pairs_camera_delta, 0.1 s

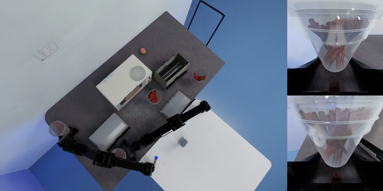R -163 436 1227, -82 53 19, -49 -84 23, 86. L -596 271 1269, -67 -56 49, 71 -67 20, 86. Camera 1314, 0 -26 -96

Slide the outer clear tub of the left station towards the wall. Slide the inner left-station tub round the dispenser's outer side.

R: position x=+0 y=+2 z=+4 rotation rx=+0.1 ry=+0.2 rz=-0.1 grip=+1 | L: position x=+1 y=+1 z=+7 rotation rx=+0.6 ry=+0.9 rz=-0.2 grip=+2
